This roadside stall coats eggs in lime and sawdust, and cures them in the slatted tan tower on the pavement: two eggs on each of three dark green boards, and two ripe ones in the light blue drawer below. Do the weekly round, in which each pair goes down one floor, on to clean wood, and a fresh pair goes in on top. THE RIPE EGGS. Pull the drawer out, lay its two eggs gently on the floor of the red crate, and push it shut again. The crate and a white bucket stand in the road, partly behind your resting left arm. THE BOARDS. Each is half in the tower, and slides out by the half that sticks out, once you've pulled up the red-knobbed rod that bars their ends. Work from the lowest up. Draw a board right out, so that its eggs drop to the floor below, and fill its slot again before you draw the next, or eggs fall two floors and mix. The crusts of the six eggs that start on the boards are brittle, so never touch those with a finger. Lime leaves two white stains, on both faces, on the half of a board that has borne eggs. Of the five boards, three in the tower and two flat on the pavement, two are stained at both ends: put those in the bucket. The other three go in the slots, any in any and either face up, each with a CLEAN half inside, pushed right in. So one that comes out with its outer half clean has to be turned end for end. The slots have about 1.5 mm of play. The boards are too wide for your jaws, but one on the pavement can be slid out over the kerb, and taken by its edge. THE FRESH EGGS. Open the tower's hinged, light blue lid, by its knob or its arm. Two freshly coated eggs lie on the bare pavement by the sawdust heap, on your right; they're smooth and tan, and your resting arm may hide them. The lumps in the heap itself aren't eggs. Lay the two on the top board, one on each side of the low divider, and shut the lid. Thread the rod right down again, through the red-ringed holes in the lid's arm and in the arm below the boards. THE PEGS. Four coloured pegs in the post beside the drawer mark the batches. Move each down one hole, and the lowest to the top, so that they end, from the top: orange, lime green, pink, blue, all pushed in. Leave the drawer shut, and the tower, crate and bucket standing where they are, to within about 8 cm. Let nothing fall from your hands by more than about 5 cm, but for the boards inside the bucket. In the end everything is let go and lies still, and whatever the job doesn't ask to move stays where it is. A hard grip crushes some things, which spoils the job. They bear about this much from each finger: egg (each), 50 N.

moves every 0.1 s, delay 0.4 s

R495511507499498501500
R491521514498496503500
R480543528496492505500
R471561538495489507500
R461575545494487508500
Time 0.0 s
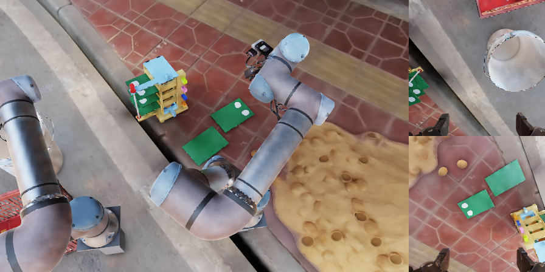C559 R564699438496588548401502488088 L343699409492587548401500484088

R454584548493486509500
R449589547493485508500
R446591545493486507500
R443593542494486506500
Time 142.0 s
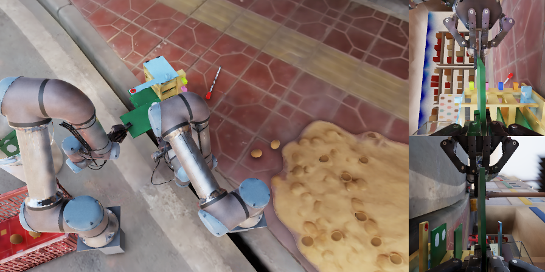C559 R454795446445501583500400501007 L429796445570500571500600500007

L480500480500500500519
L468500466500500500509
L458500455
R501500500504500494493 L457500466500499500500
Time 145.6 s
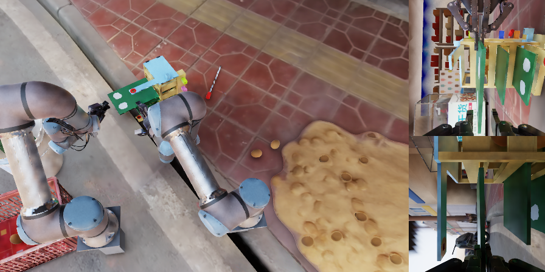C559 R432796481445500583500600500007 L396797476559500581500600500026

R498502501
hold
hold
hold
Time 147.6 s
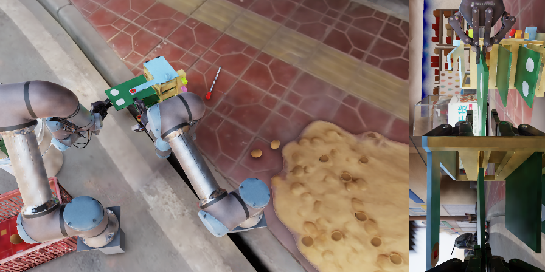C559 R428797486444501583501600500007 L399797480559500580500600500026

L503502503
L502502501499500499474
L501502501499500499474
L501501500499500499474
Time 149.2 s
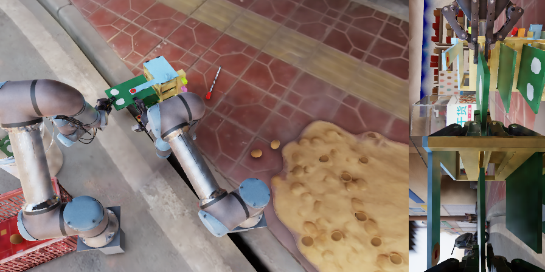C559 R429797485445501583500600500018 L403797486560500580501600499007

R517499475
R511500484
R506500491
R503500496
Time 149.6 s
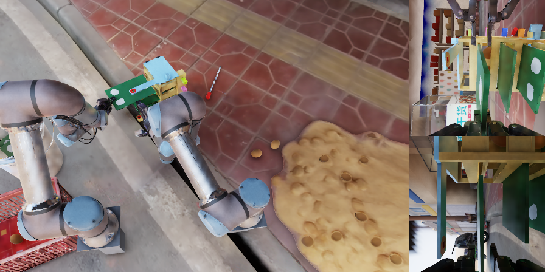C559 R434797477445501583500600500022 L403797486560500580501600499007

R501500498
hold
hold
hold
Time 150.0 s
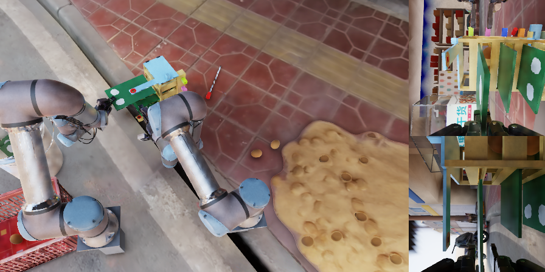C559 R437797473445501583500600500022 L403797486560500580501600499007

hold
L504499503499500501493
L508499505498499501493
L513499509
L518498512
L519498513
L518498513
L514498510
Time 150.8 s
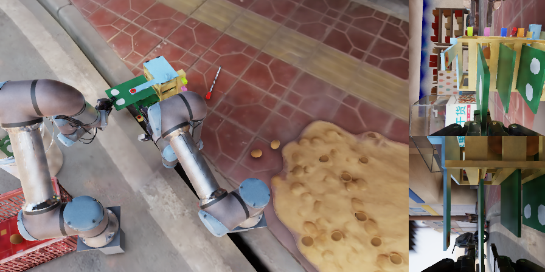C559 R437797472445501583500600500022 L404798486559501581500600498007

L509499507
L506499504
L503499502
L502500501
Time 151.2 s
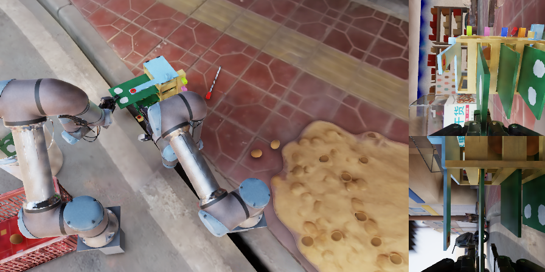C559 R437797472445500583500600500022 L408797489559502581500600497007

hold
hold
hold
hold
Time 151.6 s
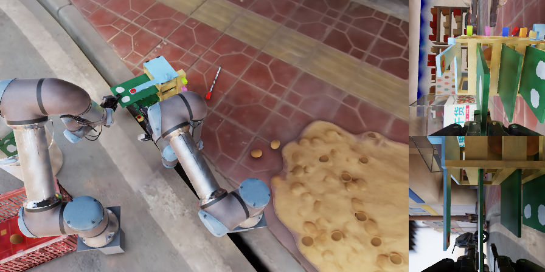C559 R437797472445501583500600500022 L409797490559502581500600497007

hold
L505500504
L510500507
L521500515
L530500520
L537501525
L541501528
L538501526
L534501523
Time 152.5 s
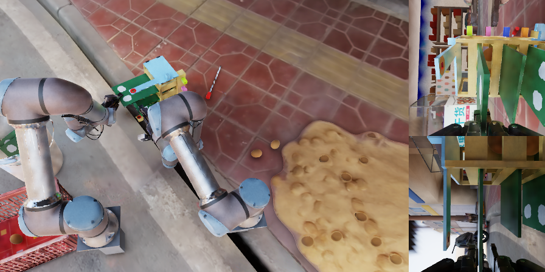C559 R437797472445501583500600500022 L412797492559502581500600497007

L526501518
L521501514
L513501509
L508501505
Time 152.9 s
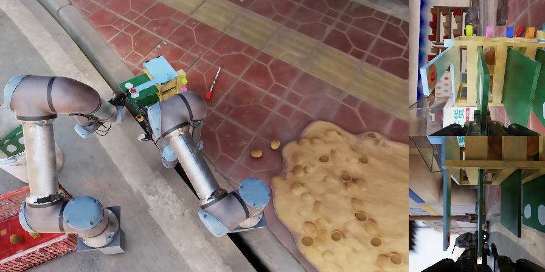C559 R437797472445501583500600500022 L421797498559502581500600497007

L504501502
L502501501
hold
hold
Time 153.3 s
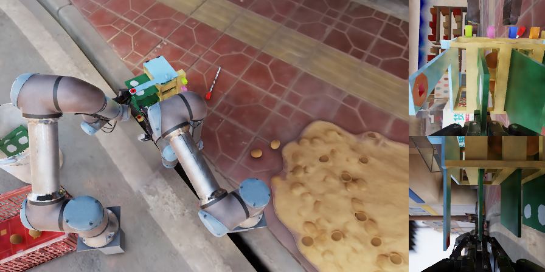C559 R437797472445501583500600500022 L427797502559502581500600497007

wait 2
L500501500500500500521
L500500499500500500521
L492500489500500500521
L485499479500500500521
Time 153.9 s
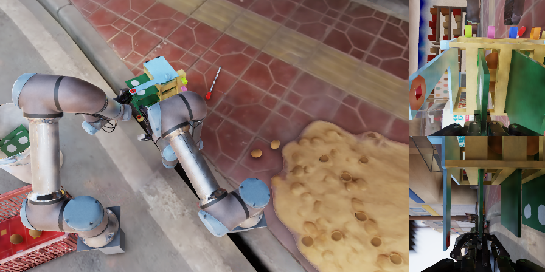C559 R437797472445501583500600500022 L427797502559502581500600497007

L474499464500500500510
L466496453
L468495456504501503500
L473494462508502506500
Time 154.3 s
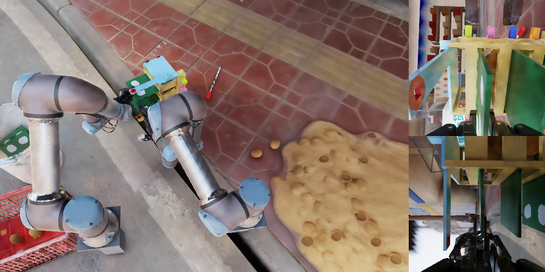C559 R437797472445501583500600500022 L427797502559502581500600497023

L480491471519504515500
L484488478528505522500
L488486482536505528500
L490486483541505531500
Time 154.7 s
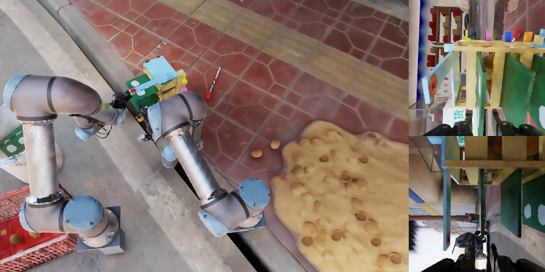C559 R437797472445501583500600500022 L420797492559502581499600498028

L492486483544505533500
L494486483546505534500
L495486483547504534524
L497486483547503534524
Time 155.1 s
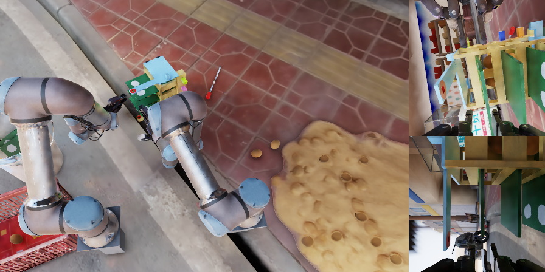C559 R437797472445501583500600500022 L416795487562496578484597518028

L498485482547503534524
L498485482548502534524
L499485482546502532510
L499486482545502531500
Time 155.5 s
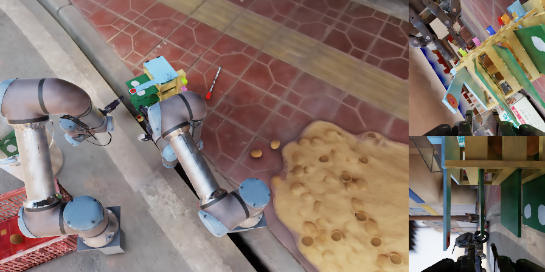C559 R437797472445501583500600500022 L414791483568485572461576552028

L499489485538501526500
L499491487531501521500
L499494491520501514500
L500496494512500508500
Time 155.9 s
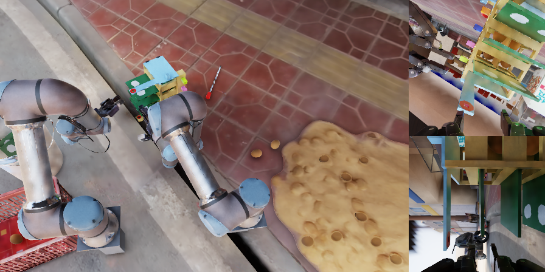C559 R437797472445501583500600500022 L414787479575478563447537576052

L500498497507500504500
L500499499504500502500
hold
hold
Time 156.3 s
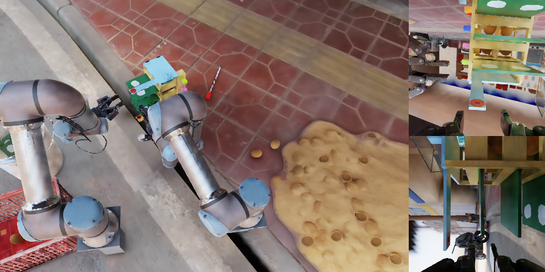C559 R437797472445501583500600500022 L414785476579476556444506583053

hold
hold
hold
hold
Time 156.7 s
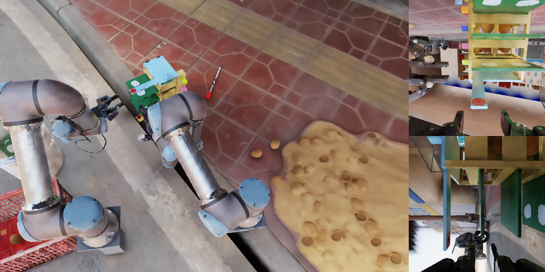C559 R437797472445501583500600500022 L414785475580476555444501583053

L507497504
L514495508
L526491516
L536487522
L539485525
L540485525
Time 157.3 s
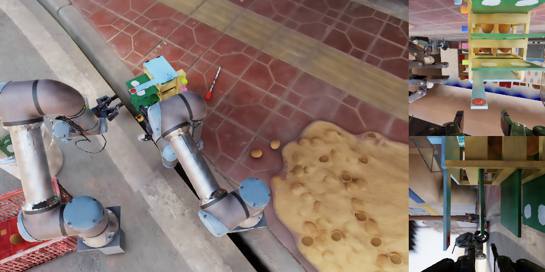C559 R437797472445501583500600500022 L414785475580476554444500583053

L535487522
L529489519
L520492514
L513494509
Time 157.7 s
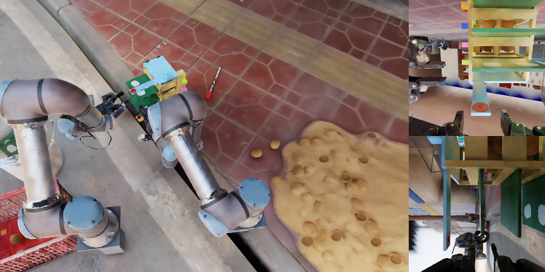C559 R437797472445501583500600500022 L421783480580476555444500583053

L507496505
L504497503
L502498501500500500460
L501498500500500500460
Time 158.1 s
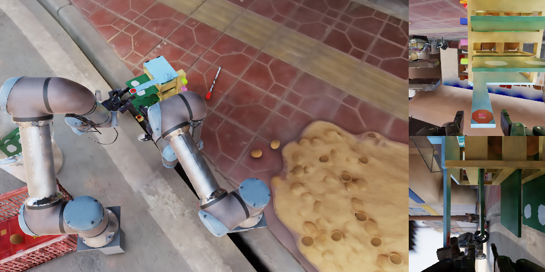C559 R437797472445501583500600500022 L429781484580476555444500583053

L500498500500500500460
hold
L500499500500500500463
L500500500500500500467
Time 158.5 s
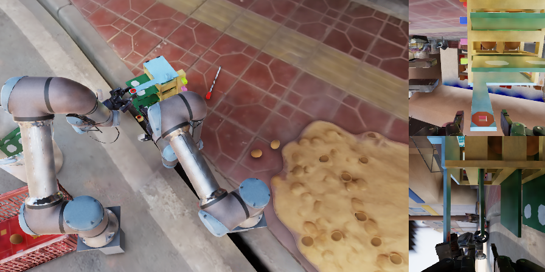C559 R437797472445501583500600500022 L430780485580476555444500583052

L500500500500500500467
R513500506495503504500 L499495500496500498467
R525500512490507507500 L499489500493500495490
R551501523481515515500 L498477502485500490490
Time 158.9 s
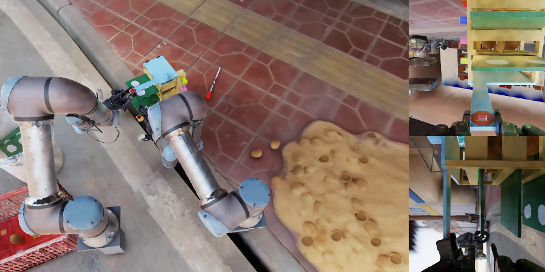C559 R437797472445501583500600500022 L430780485580476555444500583034

R572502532473522521500 L497468504478500485490
R589505537469528527500 L494459508472500481490
R600507540467532530500 L492454511468500478490
R606509538467535533500 L489452515465500476490
R610511535468537534500 L487452518464500475490
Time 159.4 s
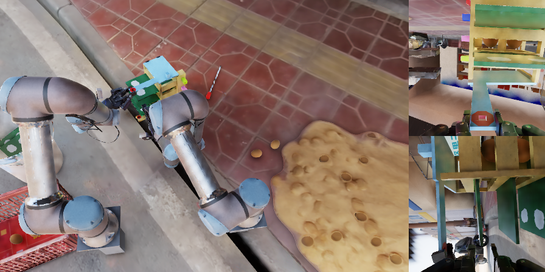C559 R443797475449504586495600492022 L430777485579476556444507583034

R612513531471540534500 L484454522463500474490
R613515527472541535500 L482456526463500474490
R614517521475543534540 L479459530463500474490
R614519516477544534540 L477462533462500474490
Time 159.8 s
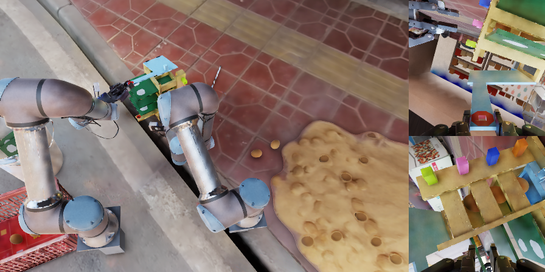C559 R465798484469519593467590471022 L428767488576478562448537577034

R614520509479546534540 L475467536462500475490
R615521503481547533540 L473471538462500475490
R614522495482548533533 L472476540462500475490
R613523488484549532518 L471480541462500474490
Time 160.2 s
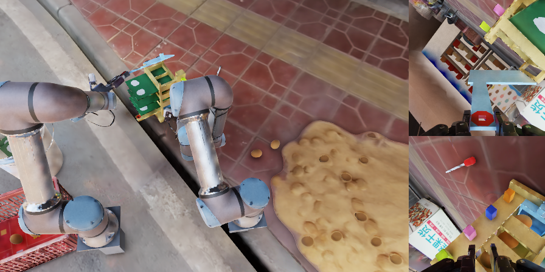C559 R492802491493536593433567469022 L424756494571482568459568561034

R611524479485550531500 L470486543463500474490
R609524472486551530500 L469490544463500474490
R606525462488552528500 L471495541466500476490
R603525453488553527500 L473499538468500478490
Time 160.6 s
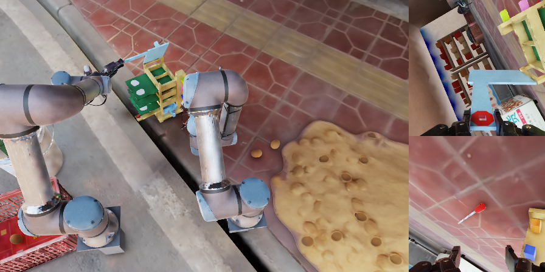C559 R519807492515552584409541490062 L418748503569490572476590535034

R597525443489554526500 L478502530475500483490
R591525435490555525500 L483503523480500487490
R583524425490555524500 L489503515487500491490
R576524417491556523500 L493502509492500495490
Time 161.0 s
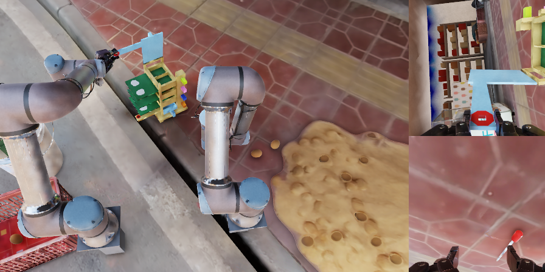C559 R546813487531567567405518527066 L411745513567498574496600506034

R565523408491556522500 L496502505496500497490
R556522402491556522500 L498501503
R542519404491552519500 L498501501
R531517409492547517500
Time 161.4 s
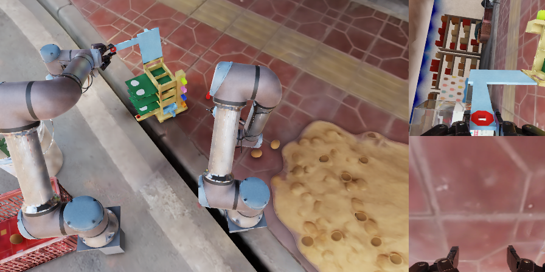C559 R568819472541580543424503565066 L407745520567504574508599488034

R523522431494536512500
R519528451496525509500
R516533471498515505500
R514536484498508503500
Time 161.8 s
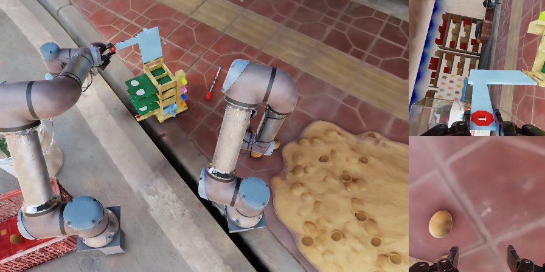C559 R582824449539590518461499592066 L406745520567504574510598485034

R510528493499504502500
R507520497
R504511499
R502506500
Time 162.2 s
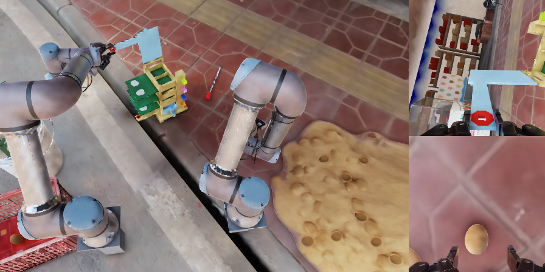C559 R587830436535594505484500599066 L406745520567504574510598485034

R501503500
hold
hold
hold
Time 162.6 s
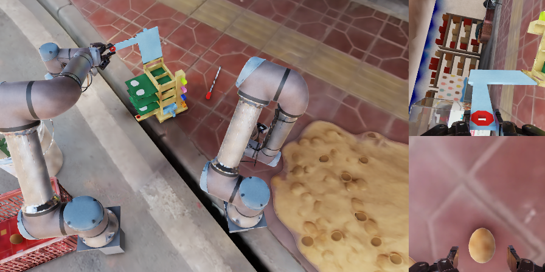C559 R589835435534594504487501599066 L406745520567504574510598485034

hold
hold
R502503500500501499500
R504506501
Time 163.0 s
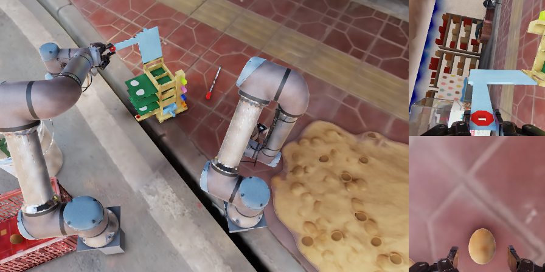C559 R589836435533594504487501599066 L406745520567504574510598485034

R506508502500503499500
R507510502500503500500
R507510502500504500500
R506510501500504500500
R505510501500503500500
R504509500
R504509500
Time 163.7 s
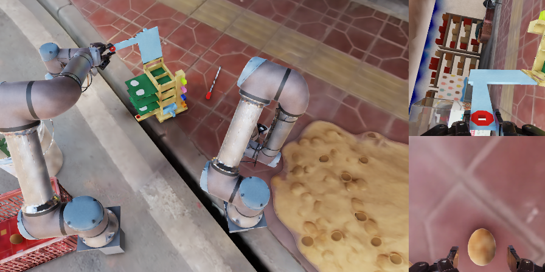C559 R590838435534594503488501599066 L406745520567504574510598485034

R504509500
R504509500
R504509500
R504509500
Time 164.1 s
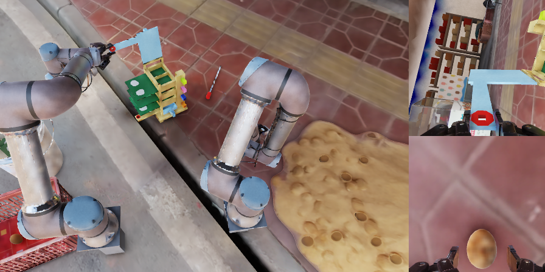C559 R592840435534594503491501600066 L406745520567504574510598485034

R504509500
R503509500
R503509500
R502507500
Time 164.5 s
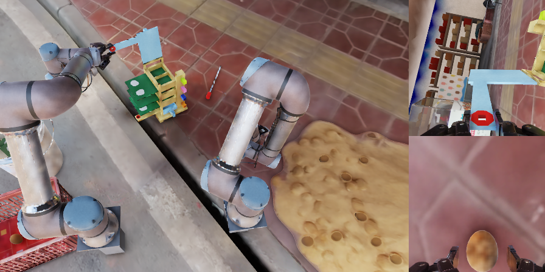C559 R593842435534594502491501600066 L406745520567504574510598485034

R502505500
R501502500500500500460
R500499500500500500460
R500499500500500500460
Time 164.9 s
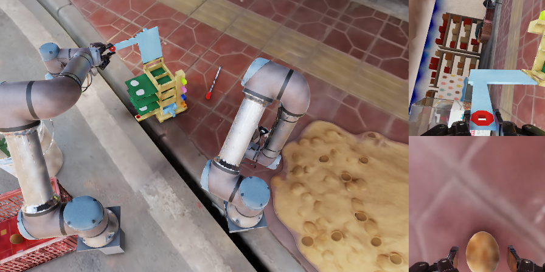C559 R593845435534594502491501600066 L406745520567504574510598485034

hold
R499499500500500500460
R499499500500500500460
R499499500500500500460
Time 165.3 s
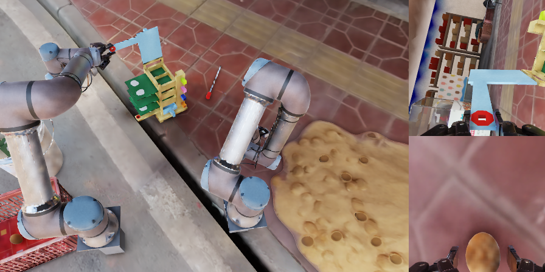C559 R594845435534594502491501600061 L406745520567504574510598485034

R500485500500500500460 L500501500
R500471500 L500502500
R500449500 L500502501
R501431500 L500502501
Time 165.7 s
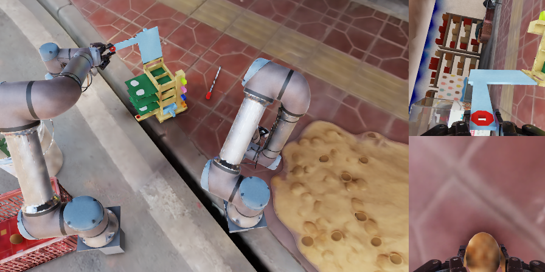C559 R594845435534594502491501600046 L406745520567504574510598485034

R497433504500498500490 L500502501
R493441508500496500490
R476451525501486501490
R460459542501477502490
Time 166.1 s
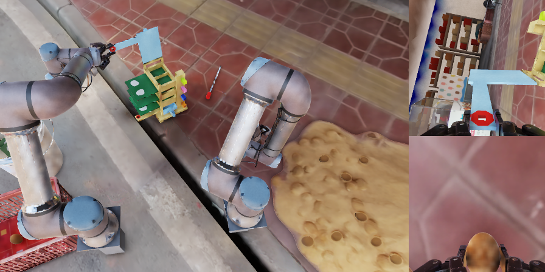C559 R594839436534594502491501600046 L406745520567504574510598485034

R445461557502469503490
R434461568502463503490
R427458572503460503490
R423455573503459502490
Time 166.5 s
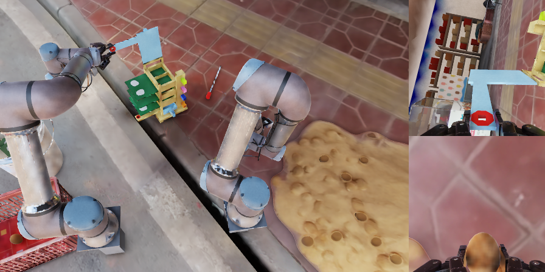C559 R592824438533594504487501599046 L406745520567504574510598485034

R420452572504459501490
R418450571504460501490
R417448569504461500490
R417446567504462500490
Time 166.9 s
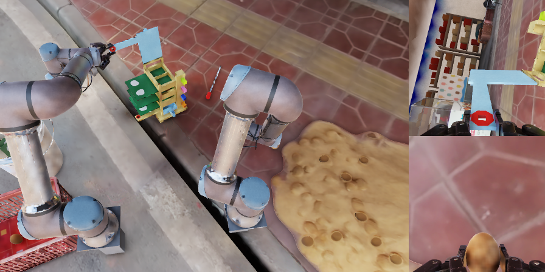C559 R577815453528595514460498592046 L406745520567504574510598485034

R416444565504462499490
R416443563504463499490
R415442561505463499490
R414442559505464498490
